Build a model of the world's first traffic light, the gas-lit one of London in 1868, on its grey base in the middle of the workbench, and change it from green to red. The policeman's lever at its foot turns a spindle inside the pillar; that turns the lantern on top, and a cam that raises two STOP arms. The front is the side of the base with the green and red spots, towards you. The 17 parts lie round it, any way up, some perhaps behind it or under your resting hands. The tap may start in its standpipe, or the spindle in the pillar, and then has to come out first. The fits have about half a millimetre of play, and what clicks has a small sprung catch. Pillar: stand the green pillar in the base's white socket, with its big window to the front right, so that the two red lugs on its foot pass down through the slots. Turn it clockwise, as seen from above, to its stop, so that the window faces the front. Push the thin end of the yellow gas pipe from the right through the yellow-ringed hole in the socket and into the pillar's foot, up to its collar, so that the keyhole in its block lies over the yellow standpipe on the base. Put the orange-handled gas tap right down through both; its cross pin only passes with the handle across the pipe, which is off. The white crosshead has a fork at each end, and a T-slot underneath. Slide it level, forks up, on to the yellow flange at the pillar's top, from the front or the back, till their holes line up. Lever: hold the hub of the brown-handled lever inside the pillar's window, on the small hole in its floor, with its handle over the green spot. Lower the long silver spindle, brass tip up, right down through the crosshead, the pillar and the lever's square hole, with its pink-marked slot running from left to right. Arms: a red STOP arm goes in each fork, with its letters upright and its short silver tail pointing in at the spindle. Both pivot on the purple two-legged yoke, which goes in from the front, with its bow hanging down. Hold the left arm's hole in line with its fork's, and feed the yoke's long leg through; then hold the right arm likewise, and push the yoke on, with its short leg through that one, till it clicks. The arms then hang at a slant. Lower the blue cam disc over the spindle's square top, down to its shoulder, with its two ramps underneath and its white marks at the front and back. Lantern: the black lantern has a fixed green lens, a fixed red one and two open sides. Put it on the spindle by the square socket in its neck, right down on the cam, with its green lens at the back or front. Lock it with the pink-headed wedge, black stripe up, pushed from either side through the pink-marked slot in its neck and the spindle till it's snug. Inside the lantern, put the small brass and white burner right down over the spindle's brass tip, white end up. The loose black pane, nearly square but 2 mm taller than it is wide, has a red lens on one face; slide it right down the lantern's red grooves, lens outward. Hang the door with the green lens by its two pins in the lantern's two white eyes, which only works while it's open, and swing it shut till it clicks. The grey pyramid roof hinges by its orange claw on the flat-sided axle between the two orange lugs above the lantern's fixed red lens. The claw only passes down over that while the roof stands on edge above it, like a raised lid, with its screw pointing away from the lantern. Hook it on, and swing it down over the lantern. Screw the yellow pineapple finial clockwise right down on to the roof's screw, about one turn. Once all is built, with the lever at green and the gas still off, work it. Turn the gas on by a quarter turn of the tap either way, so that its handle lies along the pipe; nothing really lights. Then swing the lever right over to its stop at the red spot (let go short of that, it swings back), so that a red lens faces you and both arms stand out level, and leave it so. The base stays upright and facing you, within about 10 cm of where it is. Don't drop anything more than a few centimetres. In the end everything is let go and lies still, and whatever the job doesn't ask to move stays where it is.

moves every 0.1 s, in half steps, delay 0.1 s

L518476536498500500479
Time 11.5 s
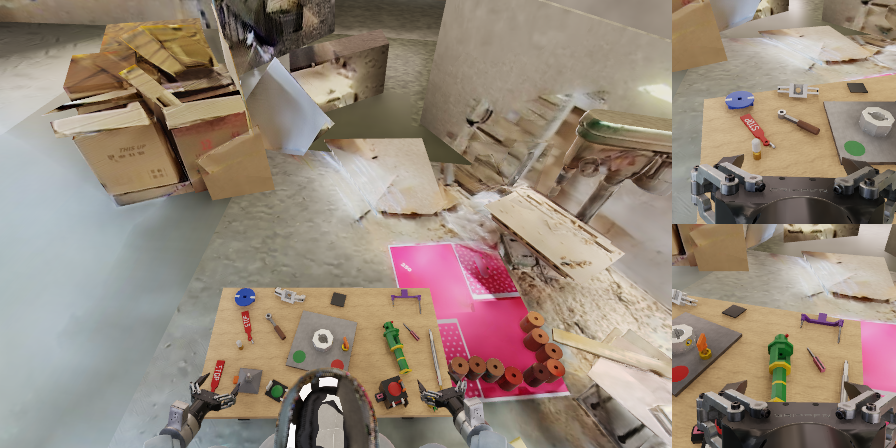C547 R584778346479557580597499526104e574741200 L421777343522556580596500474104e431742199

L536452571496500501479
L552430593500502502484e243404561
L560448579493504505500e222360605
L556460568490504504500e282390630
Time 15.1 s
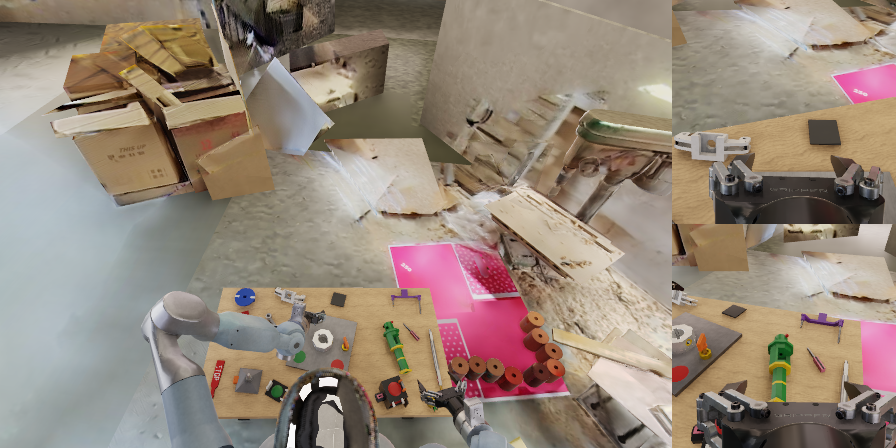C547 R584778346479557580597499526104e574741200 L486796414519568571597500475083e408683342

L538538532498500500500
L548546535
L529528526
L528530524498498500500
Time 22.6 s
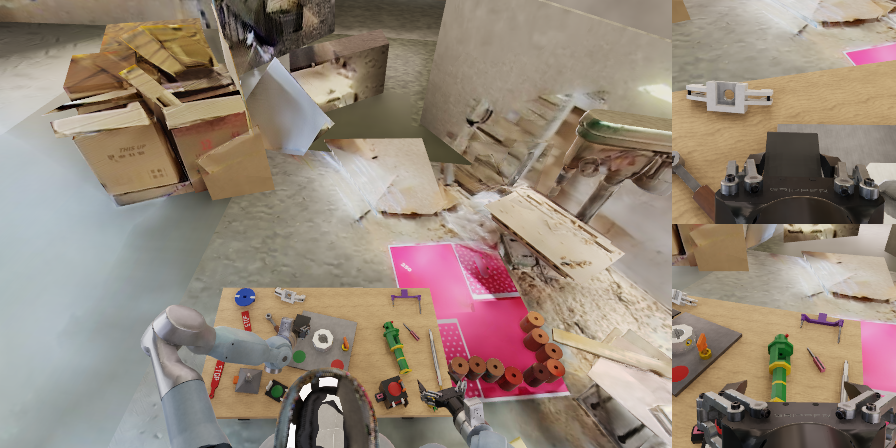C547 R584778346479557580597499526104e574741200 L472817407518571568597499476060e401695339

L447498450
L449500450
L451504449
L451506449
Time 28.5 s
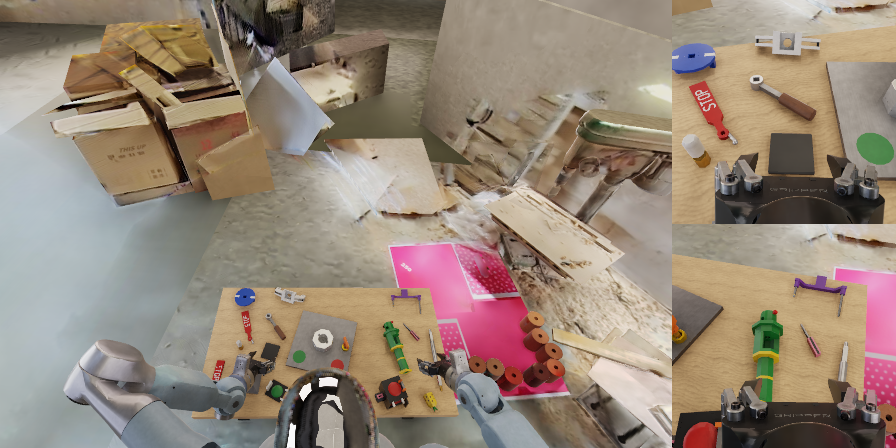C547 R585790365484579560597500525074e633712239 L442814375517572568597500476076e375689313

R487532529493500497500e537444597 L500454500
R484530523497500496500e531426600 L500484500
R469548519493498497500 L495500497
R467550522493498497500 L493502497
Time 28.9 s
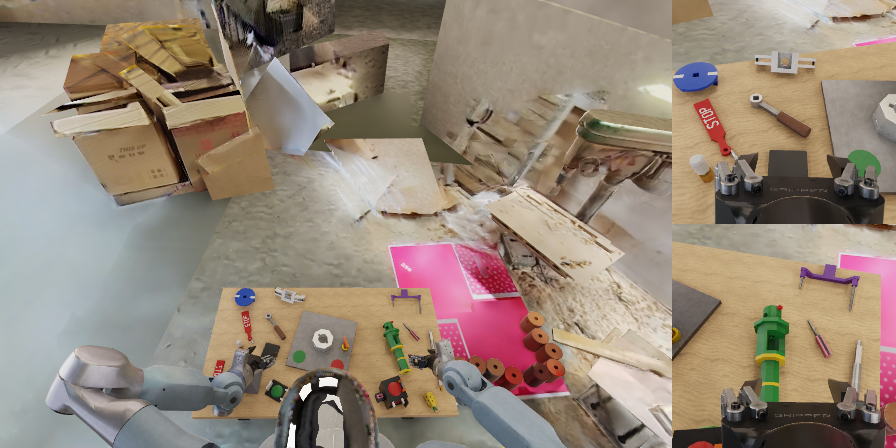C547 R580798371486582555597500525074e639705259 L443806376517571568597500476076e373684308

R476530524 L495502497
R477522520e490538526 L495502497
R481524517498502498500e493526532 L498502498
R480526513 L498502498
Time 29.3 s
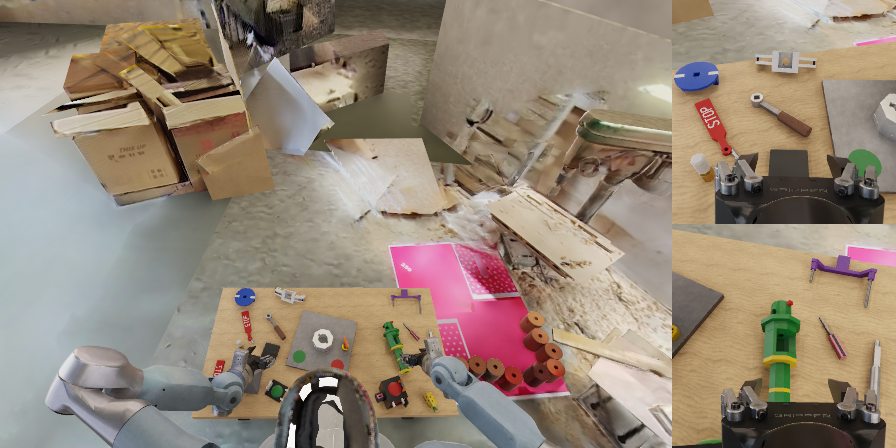C547 R575805375486583553597499526074e637716264 L443806376517571568597500476076e372684308

R484518513 L498502498
R489516508e497506521
R491514508e502494526
R495510507
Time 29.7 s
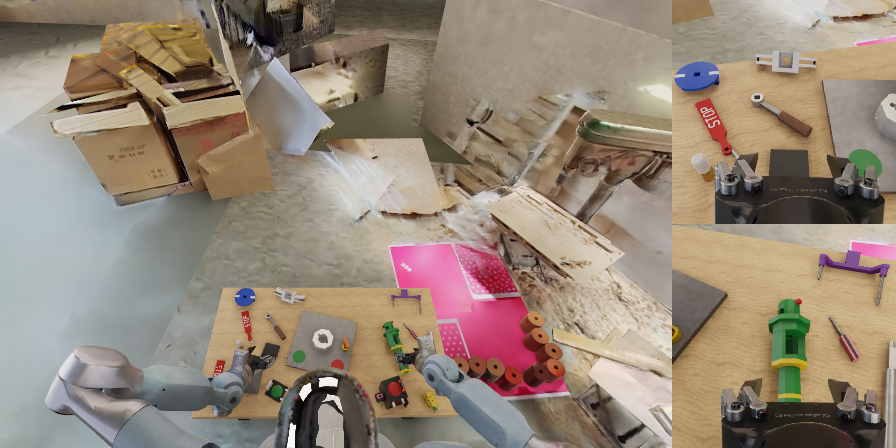C547 R571809377486584553597500525074e635721268 L442806376517571568597500476076e372684308

R497510505498500498500
R495510505
R495508505e504488524
R495510505e507480527
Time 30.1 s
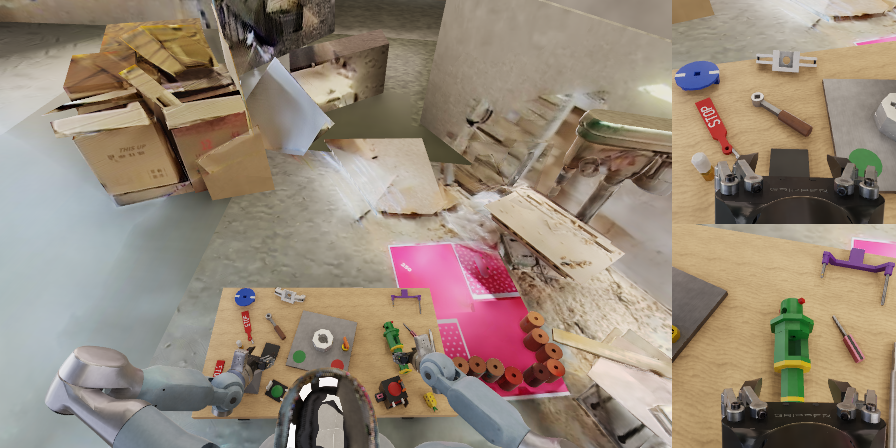C547 R570811378487584552597500525074e635722271 L442806376517571568597500476076e372684308

R501506504
hold
hold
hold
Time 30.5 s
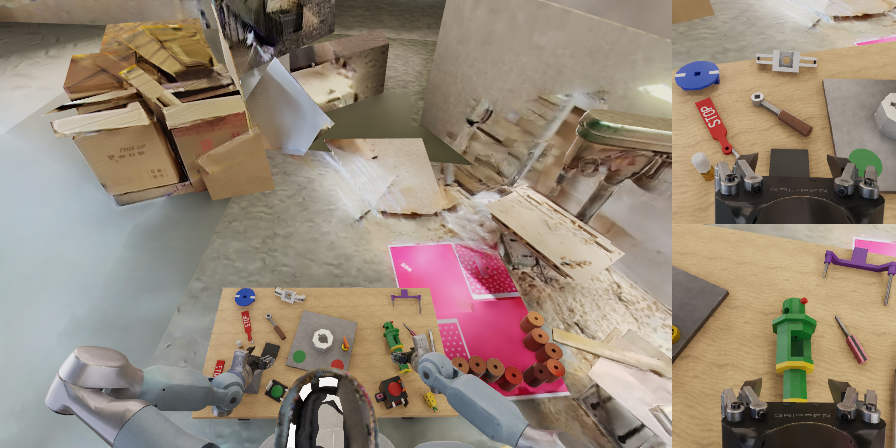C547 R569812378487584552597499526074e635720274 L442806376517571568597500476076e372684308

R498520512
R496536523499500496500
R496532515
R498524514e496504525
R499524516502500498500e497498529
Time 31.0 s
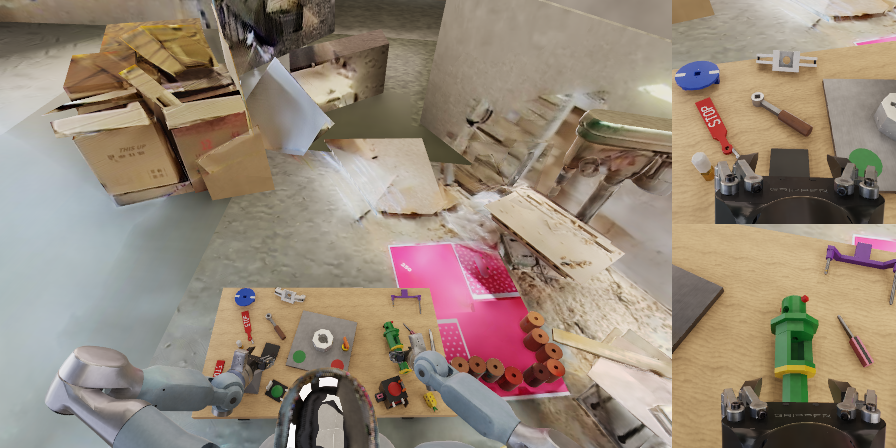C547 R568817381488585552597498525074e633725276 L442806376517571568597500476076e372684308

R500520512
R497516509
R497514509
R497512509e499494520
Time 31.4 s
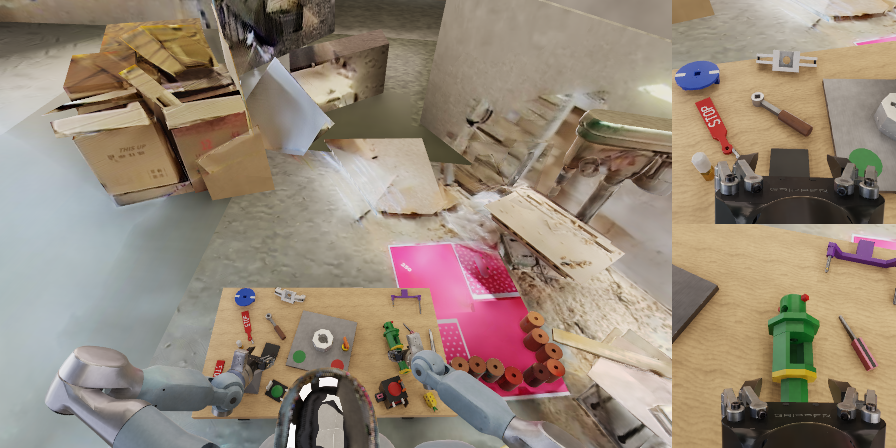C547 R568821384489585552597497525074e632726280 L442806376517571568597500476076e372684308

R499508504e504484522
R501506506
R501510506
R499510506
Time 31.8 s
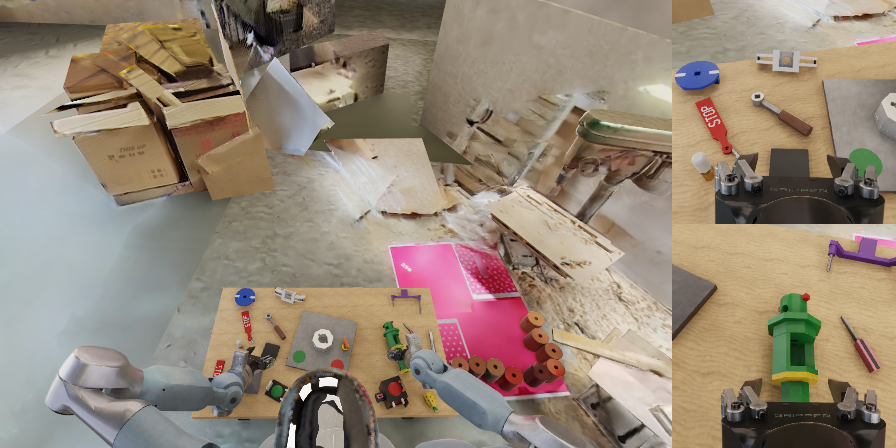C547 R568823385489585552597497525074e632725283 L442806376517571568597500476076e372684308

R497510505
R497506505500500500460e500492514
R496502503500500500460e502490514
R502498502500498498470
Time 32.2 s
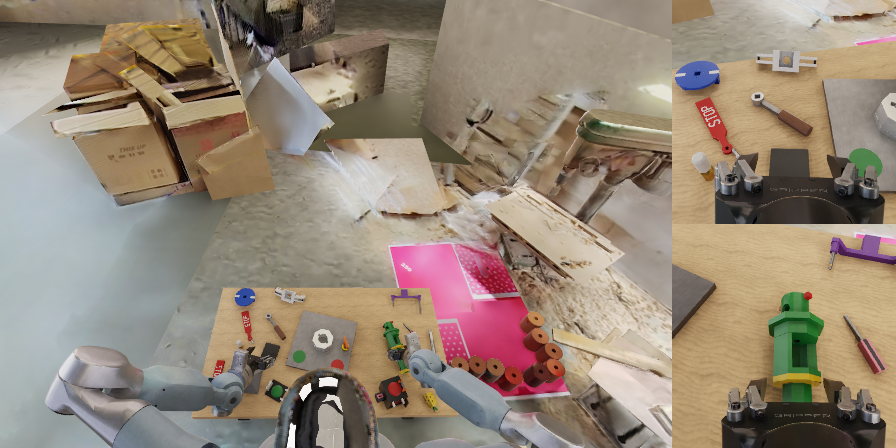C547 R567824386489585552597497525057e632725284 L442806376517571568597500476076e372684308

R502500500500500500484
R500500500500500500483
R500500500500500500483
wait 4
R500474500
R500448502502500498490
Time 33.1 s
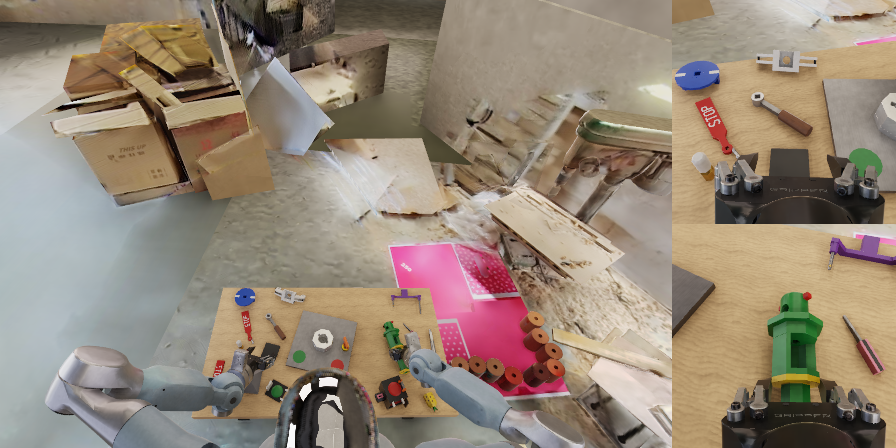C547 R568824385489585551597497525050e632724285 L442806376517571568597500476076e372684308

R495424521517496491490
R487416533528492485490
R485422531530492483490
R485426531529492481490
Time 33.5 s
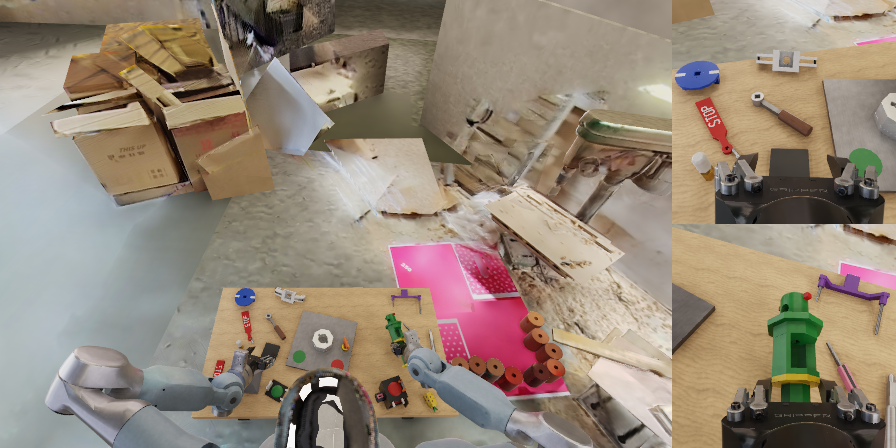C547 R569811389496579561595484527050e634721284 L442806376517571568597500476076e372684308

R487428531531492481490e500494510
R485428531531492481490e500496512
R487430529531492481490
R487428531531492481490
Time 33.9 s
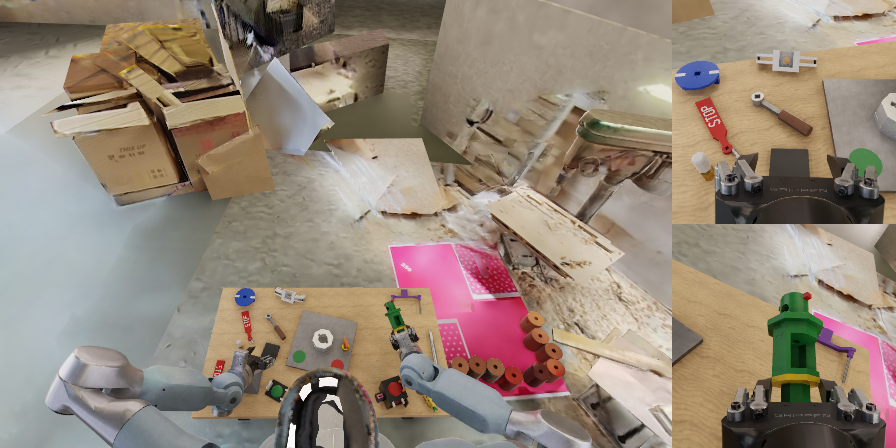C547 R568796396504563577590464526050e633720286 L442806376517571568597500476076e372684308

R487430529531494481490
R487428531531494481490
R487432529529492481490
R489430530531492481490
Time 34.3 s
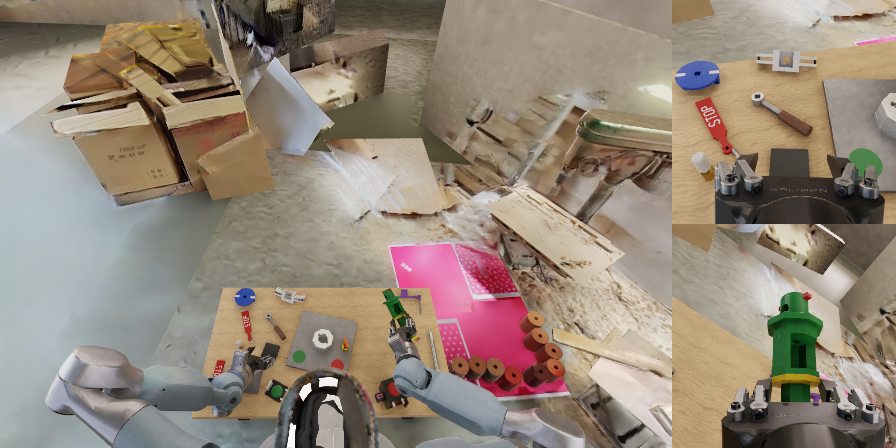C547 R566782402508543590581445519050e632722287 L442806376517571568597500476076e372684308

R488434528531492481490
R488438526531494481490
R485440521531494479490
R481444517529492479490
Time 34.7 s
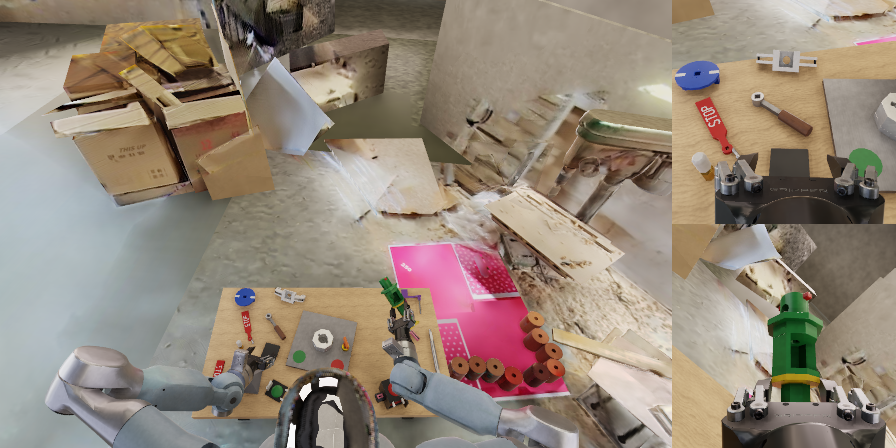C547 R564769408508520598571430509050e631724289 L442806376517571568597500476076e372684308

R480448513529490479490
R478448514531490479490
R475452508529490479490
R470454505529490481490
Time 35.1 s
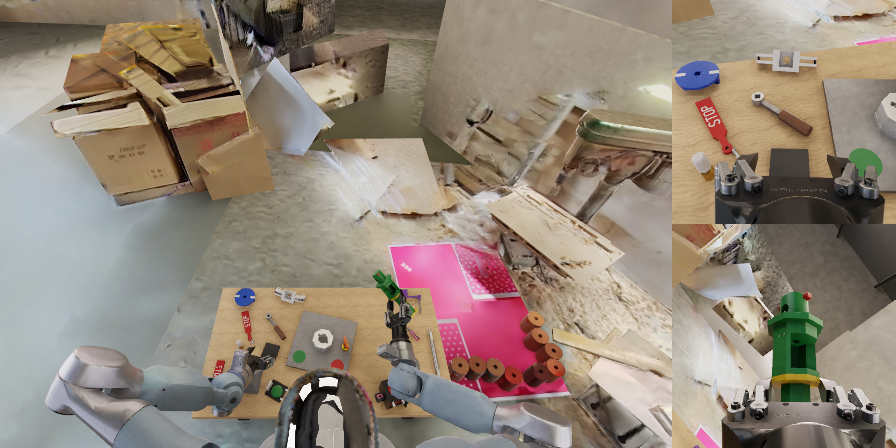C547 R559758410502498600558419498050e630725291 L442806376517571568597500476076e372684308

R468456501531490481490
R465460500529490479490
R467462499529490479490
R467458499531490479490
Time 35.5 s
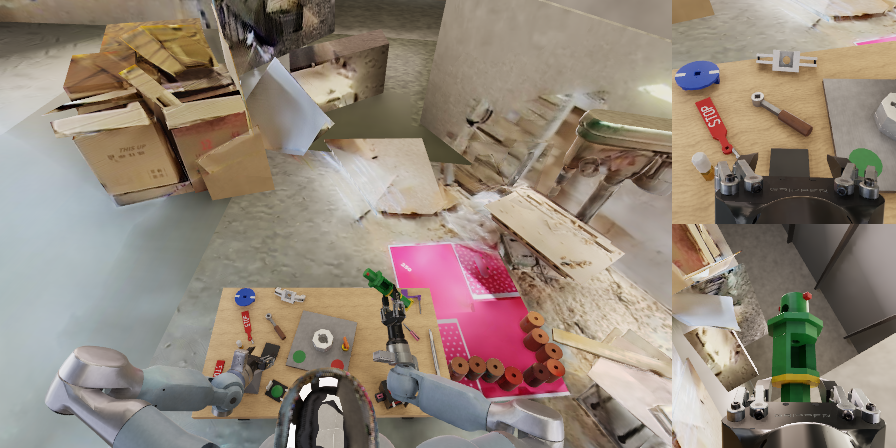C547 R552749410492477597546413483050e628727294 L442806376517571568597500476076e372684308

R465462500529490479490
R465460498529488479490
R465462498529488479490
R467464497529490477490e491508510
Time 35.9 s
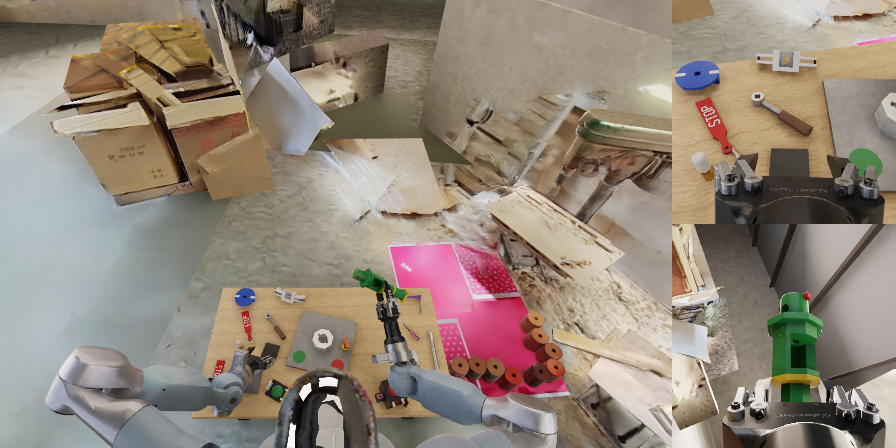C547 R544741409479460589533411468050e626728298 L442806376517571568597500476076e372684308

R465468496529488477490e491510508
R467472495527488479490
R464476494527490477490
R462476490529488477490
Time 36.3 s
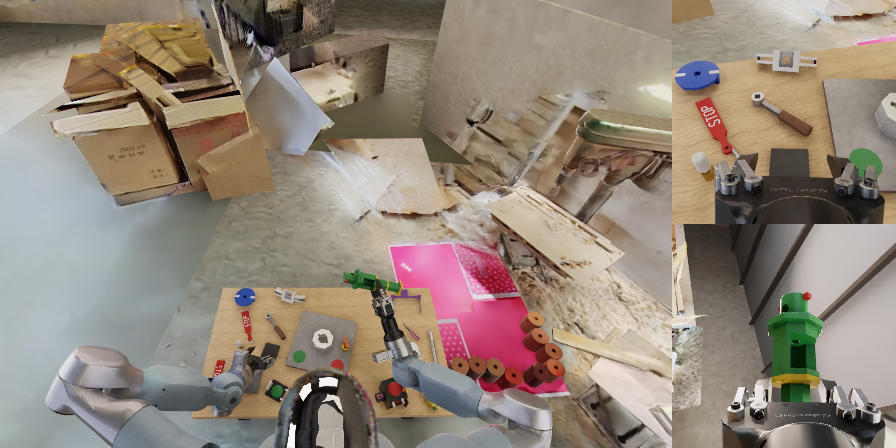C547 R536735408463448577522415453050e624729301 L442806376517571568597500476076e372684308

R462484490526488475490
R462488490524488476490
R461492486524486476490
R461494484524486474490e494500511
